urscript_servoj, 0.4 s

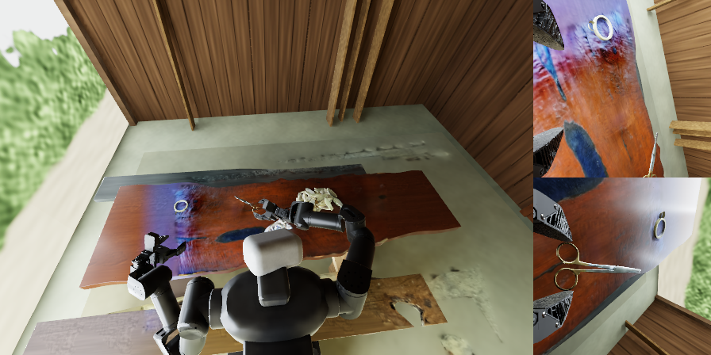R joints -75 -34 103 -90 -56 9 -9, 574 42 170, 58 64 -50, 82 -48 33, 63. L joints 12 15 45 -132 -18 54 -80, 379 449 252, 76 -29 -58, -38 -92 -3, 92. Camera -124 19 1306, 63 -4 -78, -8 -100 -2
servoj([-1.3062, -0.5988, 1.8015, -1.5737, -0.9817, 0.1586, -0.1493]) # right
rq_move(80) # right
servoj([0.2141, 0.2671, 0.7906, -2.3097, -0.3147, 0.9351, -1.3910]) # left
rq_move(0) # left

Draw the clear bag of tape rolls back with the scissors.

servoj([-0.9767, -0.3093, 1.6263, -1.2958, -1.1789, 0.1200, -0.4938]) # right
rq_move(192) # right
